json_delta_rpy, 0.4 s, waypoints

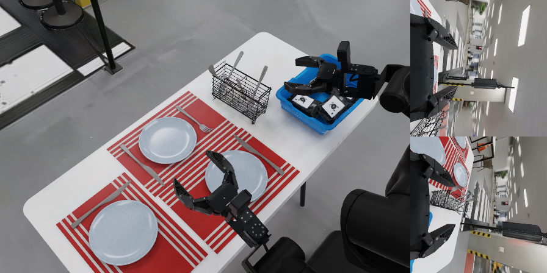R 505 -198 222, 90 34 -25, 36 -93 2, 107. L 451 267 260, 97 1 23, -2 -100 10, 107. Camera 38 577 1059, 44 -40 -80, -68 -73 -1

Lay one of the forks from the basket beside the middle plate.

{"right": {"position": {"x": 31.0, "y": 5.5, "z": 24.9}, "rotation": {"roll": -13.7, "pitch": 18.5, "yaw": 10.4}}}
